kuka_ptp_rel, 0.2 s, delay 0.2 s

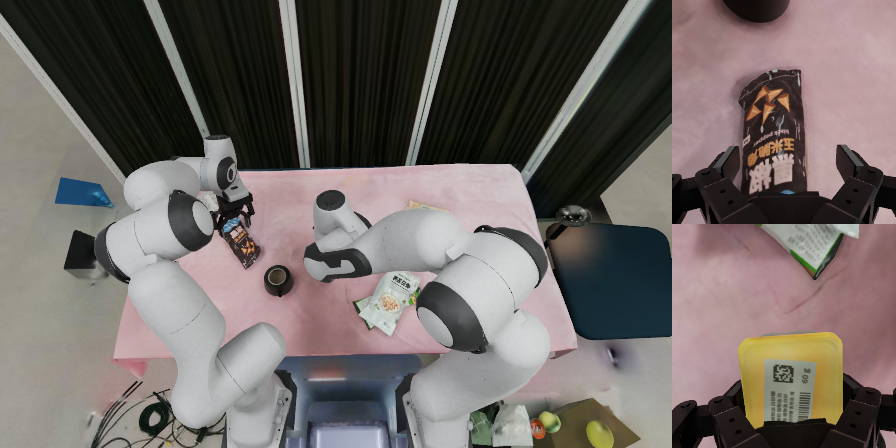R joints 21 3 18 -142 0 145 108, 362 57 125, -2 2 -100, -92 40 2, 64. L joints 42 32 -32 -110 21 111 93, 496 385 78, -42 -2 -91, -61 75 26, 85. Camera -148 16 1190, 52 2 -85, 3 -100 -1

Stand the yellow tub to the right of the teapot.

R: PTP_REL {A1 0.46, A2 3.14, A3 -0.77, A4 -0.03, A5 -1.81, A6 2.94, A7 1.33}
R: GRIP(50.4)
